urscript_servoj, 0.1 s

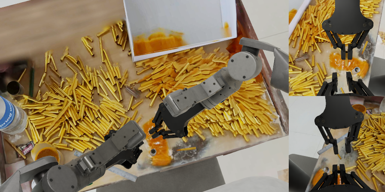R joints 37 47 -74 -95 27 -1 50, 255 3 107, -25 83 -50, 96 28 -2, 5. L joints -75 62 126 -129 -58 15 9, 251 48 107, 24 -66 -71, -94 -35 0, 18. Camera 152 57 993, 21 -6 -98, -28 -96 0
servoj([0.6393, 0.8252, -1.2924, -1.6553, 0.4788, -0.0249, 0.8809]) # right
rq_move(237) # right
servoj([-1.3150, 1.0792, 2.1905, -2.2574, -1.0117, 0.2544, 0.1655]) # left
rq_move(192) # left

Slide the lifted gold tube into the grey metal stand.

servoj([0.6607, 0.8701, -1.3106, -1.8325, 0.4215, 0.2044, 0.7923]) # right
rq_move(255) # right
servoj([-1.3432, 1.1885, 2.2295, -2.2917, -0.9445, 0.2390, 0.0997]) # left
rq_move(191) # left
